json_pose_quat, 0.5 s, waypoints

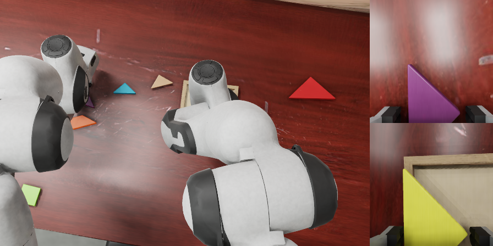R 526 -46 40, -1 -6 -100, 100 7 -2, 67. L 539 321 14, -1 0 -100, 99 -16 -1, 64. Camera 91 -64 1226, 33 6 -94, 19 -98 0
{"right": {"position": [0.526, -0.046, 0.040], "rotation": [0.016, 0.683, 0.730, -0.028], "gripper": 0.067}, "left": {"position": [0.539, 0.321, 0.014], "rotation": [0.001, -0.761, -0.648, 0.003], "gripper": 0.064}}

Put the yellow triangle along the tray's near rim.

{"right": {"position": [0.535, -0.042, 0.029], "rotation": [0.021, 0.682, 0.731, -0.021], "gripper": 0.061}, "left": {"gripper": 0.065}}
